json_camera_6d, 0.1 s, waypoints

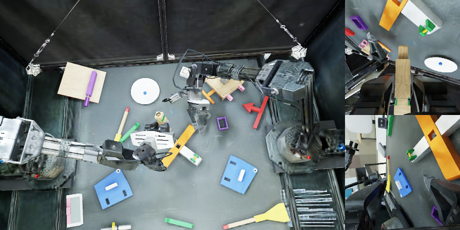R 96 51 900, -1 99 15, -16 -15 98, 67. L -30 27 871, 35 -43 83, -92 0 39, 23. Camera 981, -1 -32 -95
{"right": {"position": [0.096, 0.051, 0.900], "rotation": [-0.986, 0.011, -0.164, -0.164, -0.149, 0.975], "gripper": 0.067}, "left": {"position": [-0.030, 0.027, 0.871], "rotation": [0.173, 0.902, 0.396, -0.920, 0.004, 0.393], "gripper": 0.023}}

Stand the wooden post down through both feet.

{"right": {"position": [0.096, 0.049, 0.893], "rotation": [-0.983, 0.007, -0.183, -0.182, -0.144, 0.973], "gripper": 0.068}, "left": {"position": [0.011, 0.078, 0.877], "rotation": [-0.226, 0.741, 0.632, -0.845, -0.472, 0.251], "gripper": 0.000}}
